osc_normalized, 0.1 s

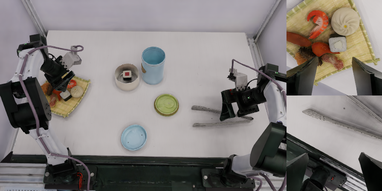R 215 -314 130, 17 40 -90, 36 -88 -32, 87. L 364 378 108, 24 -28 -93, -79 -61 -2, 58. Camera -175 13 945, 50 2 -87, 2 -100 0

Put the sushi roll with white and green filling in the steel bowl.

[0.000, 0.000, 0.000, 0.000, 0.000, 0.000, -1.00, -0.006, 0.016, -0.005, 0.006, 0.003, -0.017, -0.33]
